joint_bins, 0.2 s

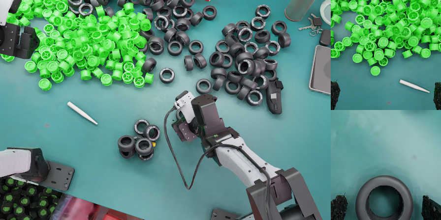R joints 39 93 38 1 -8 -13, 274 -64 18, 38 47 -80, 80 -60 3, 75. L joints 12 77 98 -84 6 11, 273 354 299, 46 0 -89, 0 -100 0, 94. Camera 9 -75 936, 28 8 -96, 27 -96 0

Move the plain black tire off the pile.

128 119 133 115 128 127 205 128 128 128 128 128 128 255
